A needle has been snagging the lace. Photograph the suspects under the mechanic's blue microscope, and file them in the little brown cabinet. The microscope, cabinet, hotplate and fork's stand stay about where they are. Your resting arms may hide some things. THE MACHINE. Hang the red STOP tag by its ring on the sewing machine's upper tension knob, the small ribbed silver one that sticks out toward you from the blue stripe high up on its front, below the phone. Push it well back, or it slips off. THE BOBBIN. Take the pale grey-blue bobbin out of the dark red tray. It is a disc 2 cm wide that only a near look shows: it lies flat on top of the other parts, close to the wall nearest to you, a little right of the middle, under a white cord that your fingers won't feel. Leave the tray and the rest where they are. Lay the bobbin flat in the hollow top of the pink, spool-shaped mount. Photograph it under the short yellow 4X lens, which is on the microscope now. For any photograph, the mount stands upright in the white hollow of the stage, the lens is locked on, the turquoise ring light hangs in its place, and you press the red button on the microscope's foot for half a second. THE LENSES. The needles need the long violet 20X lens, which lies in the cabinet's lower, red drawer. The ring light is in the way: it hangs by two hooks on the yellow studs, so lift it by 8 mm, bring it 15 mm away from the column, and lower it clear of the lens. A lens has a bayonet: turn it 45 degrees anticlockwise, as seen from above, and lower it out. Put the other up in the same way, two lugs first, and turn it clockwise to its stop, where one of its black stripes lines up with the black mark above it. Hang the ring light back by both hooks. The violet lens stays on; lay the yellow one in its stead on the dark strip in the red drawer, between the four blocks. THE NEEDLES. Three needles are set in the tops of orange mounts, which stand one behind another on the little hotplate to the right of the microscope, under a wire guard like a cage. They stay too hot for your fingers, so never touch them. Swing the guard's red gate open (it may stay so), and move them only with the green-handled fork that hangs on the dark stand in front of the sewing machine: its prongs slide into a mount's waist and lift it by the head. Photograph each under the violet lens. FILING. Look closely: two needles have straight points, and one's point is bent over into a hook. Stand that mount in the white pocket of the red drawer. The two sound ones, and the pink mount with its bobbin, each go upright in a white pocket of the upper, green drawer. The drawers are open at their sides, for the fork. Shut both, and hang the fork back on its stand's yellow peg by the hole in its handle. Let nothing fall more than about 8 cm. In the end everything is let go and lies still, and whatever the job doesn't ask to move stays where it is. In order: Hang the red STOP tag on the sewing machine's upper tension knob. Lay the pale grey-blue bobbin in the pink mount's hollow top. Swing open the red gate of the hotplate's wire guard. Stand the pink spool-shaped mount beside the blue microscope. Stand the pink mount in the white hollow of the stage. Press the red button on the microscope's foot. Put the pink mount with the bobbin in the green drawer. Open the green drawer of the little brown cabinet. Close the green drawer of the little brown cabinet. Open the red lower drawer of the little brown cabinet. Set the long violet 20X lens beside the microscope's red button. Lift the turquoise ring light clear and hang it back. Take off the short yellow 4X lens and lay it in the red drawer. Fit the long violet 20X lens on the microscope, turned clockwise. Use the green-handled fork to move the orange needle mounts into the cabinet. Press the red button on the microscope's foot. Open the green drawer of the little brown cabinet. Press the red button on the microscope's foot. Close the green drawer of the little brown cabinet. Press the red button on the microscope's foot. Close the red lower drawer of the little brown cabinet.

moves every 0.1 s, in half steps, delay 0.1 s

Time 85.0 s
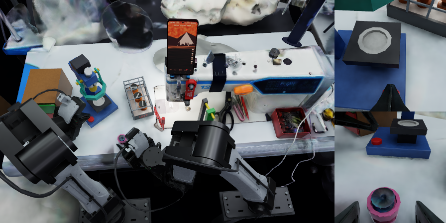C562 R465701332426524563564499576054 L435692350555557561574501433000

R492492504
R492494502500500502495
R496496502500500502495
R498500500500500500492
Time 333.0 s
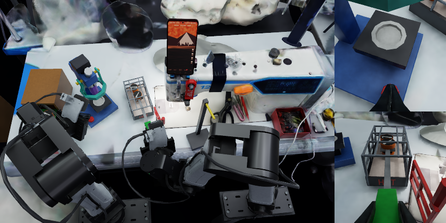C562 R487689337467528590594499535022 L435692350534564569590499456000

R500500494
R502502494
R502502494
R502500494
R502500494
R502500496
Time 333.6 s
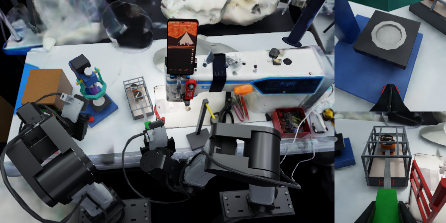C562 R487689337467528590594499534022 L435692350534564569590499456000

hold
hold
hold
hold
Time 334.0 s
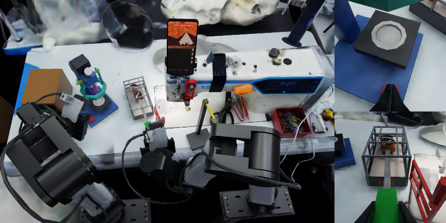C562 R487689336467527590594499534022 L435692350534564569590499456000

hold
R502502496
R502502494
R502502494
R504502496
R506502498
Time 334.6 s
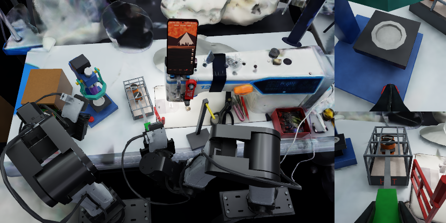C562 R487689336467527590594500534022 L435692350534564569590499456000

R506504500
R504504500
R502504500
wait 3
R502502498
R504502494
R502502494
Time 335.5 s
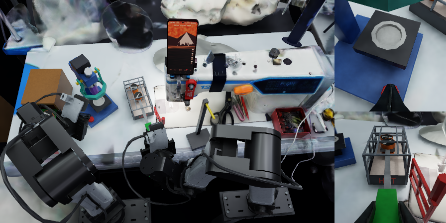C562 R487689335467527590594499534022 L435692350534564569590499456000

R502500496
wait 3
R506498494
R511500486500502500490
R513500479
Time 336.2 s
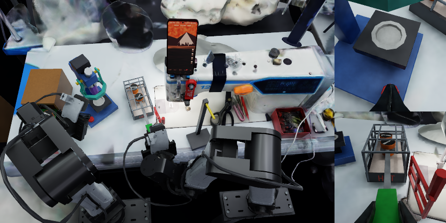C562 R489690334468528590594499534022 L435692350534564569590499456000

R513500475
R515500473
R515502475
R515502475
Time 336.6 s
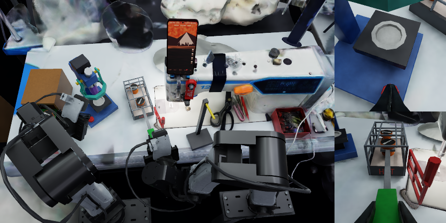C562 R490690329467528590594499535022 L435692350534564569590499456000

R515502475500504498490
R517502475
R519502475
R519504475
